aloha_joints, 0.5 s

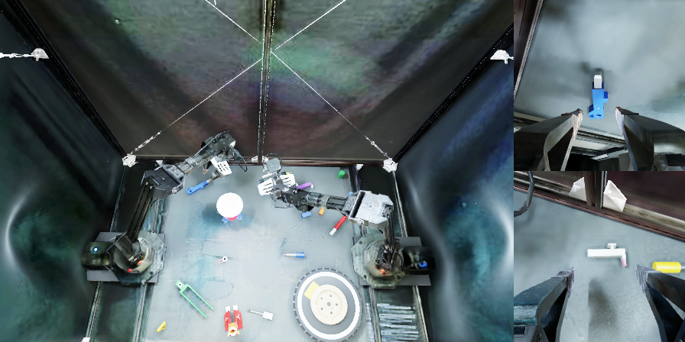R joints -28 25 12 -62 32 91, 332 -44 48, 65 24 -72, 35 -94 0, 63. L joints 49 41 -24 7 101 13, 333 219 60, -29 41 -87, -82 -57 0, 35. Camera -213 27 1238, 44 -1 -90, 1 -100 2
[0.861, 0.711, -0.410, 0.127, 1.768, 0.233, 0.54, -0.496, 0.437, 0.215, -1.081, 0.554, 1.594, 0.98]

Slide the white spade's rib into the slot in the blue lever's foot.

[0.861, 0.711, -0.410, 0.127, 1.768, 0.233, 0.56, -0.543, 0.558, 0.156, -1.221, 0.496, 1.711, 0.98]
